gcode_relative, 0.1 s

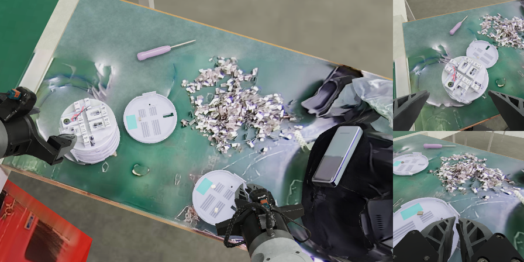R 424 -63 33, 76 28 -58, 34 -94 0, 8. L 464 279 144, 52 -31 -80, -50 -87 1, 79. Camera 101 -13 1062, 38 5 -92, 13 -99 0

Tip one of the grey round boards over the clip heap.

T1 G91 G1 X14.4 Y-0.4 Z8.3 A-1.1 B-0.8 C1.2 S0.0
T2 G91 G1 X-0.2 Y1.6 Z-0.1 A0.4 B0.1 C-0.1 S78.8
